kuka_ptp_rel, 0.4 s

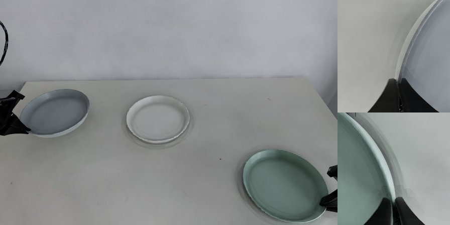R joints -27 89 -30 44 37 -21, 237 -309 31, 28 37 -89, -57 -68 -46, 6. L joints 24 110 -71 -40 47 -3, 405 382 67, 36 -28 -89, 72 -52 46, 4. Camera 12 10 523, 70 2 -71, 2 -100 -1

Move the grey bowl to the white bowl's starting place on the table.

R: PTP_REL {A1 -1.30, A2 -2.07, A3 -1.15, A4 -3.40, A5 3.05, A6 2.64}
R: GRIP(17.8)
L: GRIP(0.0)
